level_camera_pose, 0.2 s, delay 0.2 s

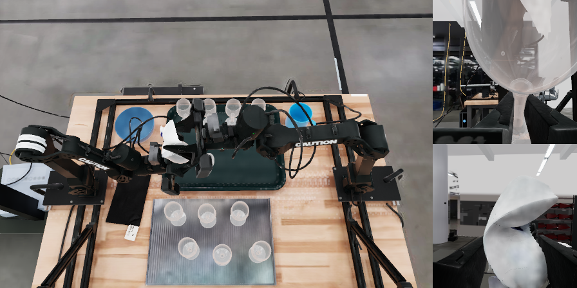R -117 593 290, -96 -24 -13, -12 -2 99, 40. L -63 738 297, 93 -38 -4, -3 2 -100, 8. Camera 1047, -1 91 42, 100 1 0
R471648322404476487488498599040 L484684324593462496497502400008

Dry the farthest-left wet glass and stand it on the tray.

R471648322404476487488498599035 L484684324588467466473525407000
